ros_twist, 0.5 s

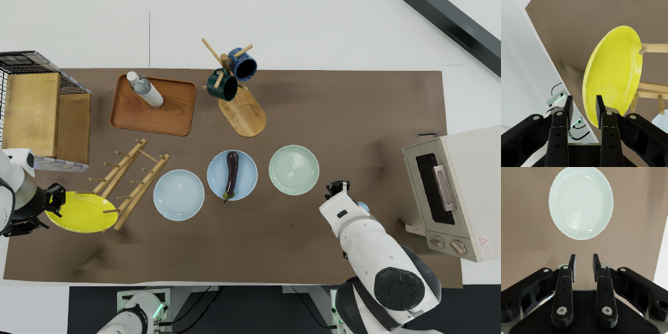R 448 -233 196, 42 -2 -91, 91 -5 42, 27. L 383 497 271, -39 26 -89, 74 -49 -46, 31. Camera 444 -6 866, 12 0 -99, 0 -100 0

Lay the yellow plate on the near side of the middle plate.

right_twist: {linear: {x: 0.000, y: 0.000, z: 0.000}, angular: {x: 0.00, y: 0.00, z: 0.00}}
right_gripper: {position: 0.027}
left_twist: {linear: {x: -0.015, y: 0.013, z: -0.036}, angular: {x: 0.00, y: 0.00, z: 0.00}}
left_gripper: {position: 0.032}
